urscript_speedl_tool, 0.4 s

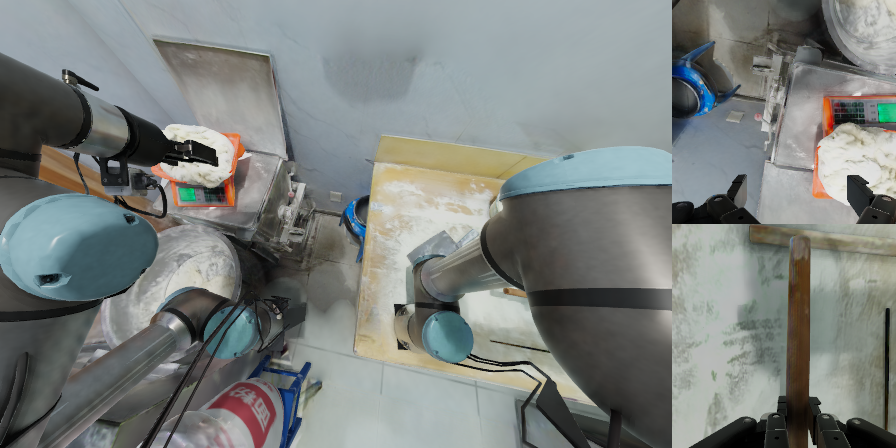R 688 628 11, -1 100 0, -18 -1 -98, 21. L -317 342 300, 1 89 46, -100 0 1, 87. Camera 754, 0 92 39, 100 0 0

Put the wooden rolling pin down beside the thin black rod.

speedl(in_tool([0.000, -0.001, 0.058, 0.00, 0.00, 0.00]), a=5) # right
rq_move(255) # right
speedl(in_tool([0.000, 0.000, 0.000, 0.00, 0.00, 0.00]), a=5) # left
rq_move(0) # left
